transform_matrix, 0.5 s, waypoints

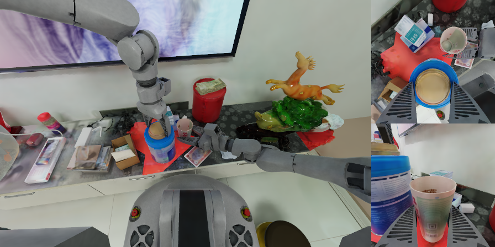R 496 33 68, 50 81 -32, 85 -52 0, 79. L 421 138 198, 0 1 -100, -49 -87 -1, 90. Base. Head 0 51. Camera 41 25 705, 63 0 -78, 0 -100 0
right matrix: 0.165 0.853 0.495 0.496 0.270 -0.522 0.809 0.033 0.949 0.000 -0.317 0.068; gripper: 0.079
left matrix: 0.870 -0.492 0.004 0.421 -0.492 -0.870 0.005 0.138 0.001 -0.006 -1.000 0.198; gripper: 0.090
base: 0.000 0.000 0.000
head: 0.000 0.898

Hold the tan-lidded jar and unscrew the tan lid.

right matrix: 0.166 0.856 0.490 0.496 0.265 -0.517 0.814 0.033 0.950 -0.006 -0.312 0.069; gripper: 0.038
left matrix: 0.869 -0.495 0.005 0.420 -0.495 -0.869 0.007 0.136 0.001 -0.008 -1.000 0.198; gripper: 0.105
base: 0.000 0.000 -0.001
head: 0.000 0.896
